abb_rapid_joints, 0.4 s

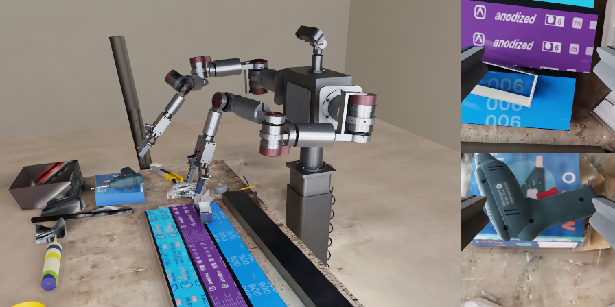R joints -6 68 21 -61 47 78 60, 663 -237 177, 62 -4 -78, -11 -99 -4, 77. L joints -5 84 -3 -61 -78 84 -77, 530 143 147, 30 -1 -95, 6 -100 3, 82. Camera 938 1678 865, -32 -88 -34, -94 34 0
T_ROB_R: MoveAbsJ [-5.6,67.9,21.2,-60.5,46.6,78.3,59.6], vmax, fine, tool0;
T_ROB_R: g_MoveTo 76.6;
T_ROB_L: MoveAbsJ [-4.9,84.4,-2.6,-61.4,-77.5,84.5,-76.8], vmax, fine, tool0;
T_ROB_L: g_MoveTo 81.6;

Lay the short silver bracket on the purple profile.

T_ROB_R: g_MoveTo 78.0;
T_ROB_L: MoveAbsJ [1.5,98.0,17.2,-51.8,-64.0,63.0,-84.1], vmax, fine, tool0;
